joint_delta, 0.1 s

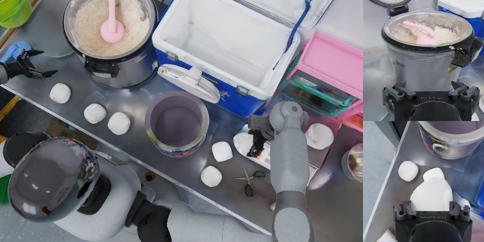R joints -113 -33 63 94 31 3 -80, 389 -364 214, -20 13 -97, 92 36 -14, 77. L joints 143 -52 -113 -122 -53 35 51, 302 460 288, 75 -31 -58, -38 -92 1, 102. Camera 76 -245 1397, 23 12 -97, 48 -88 0

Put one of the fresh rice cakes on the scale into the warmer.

R563545502629461454494495
